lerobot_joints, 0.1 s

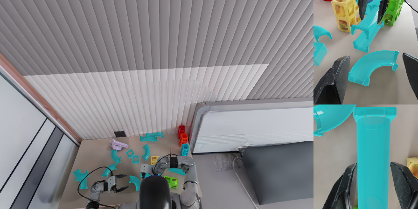R joints -74 -27 65 -13 91 71 -21, 209 39 64, 9 37 -92, 98 -22 0, 38. L joints 11 72 -13 14 -55 -34 -79, 176 193 95, 19 -93 -31, -98 -20 0, 59. Camera -47 -11 1051, 66 -4 -75, -10 -99 -3
{"right_j1.pos": -74.0, "right_j2.pos": -27.0, "right_j3.pos": 65.3, "right_j4.pos": -12.8, "right_j5.pos": 90.5, "right_j6.pos": 70.7, "right_j7.pos": -21.3, "right_grip.pos": 46, "left_j1.pos": 11.0, "left_j2.pos": 71.7, "left_j3.pos": -12.8, "left_j4.pos": 13.8, "left_j5.pos": -54.8, "left_j6.pos": -33.8, "left_j7.pos": -78.9, "left_grip.pos": 72}

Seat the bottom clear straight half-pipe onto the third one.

{"right_j1.pos": -73.2, "right_j2.pos": -26.0, "right_j3.pos": 66.7, "right_j4.pos": -11.5, "right_j5.pos": 88.3, "right_j6.pos": 69.9, "right_j7.pos": -19.9, "right_grip.pos": 0, "left_j1.pos": 11.0, "left_j2.pos": 71.7, "left_j3.pos": -12.8, "left_j4.pos": 13.8, "left_j5.pos": -54.8, "left_j6.pos": -33.8, "left_j7.pos": -78.9, "left_grip.pos": 73}
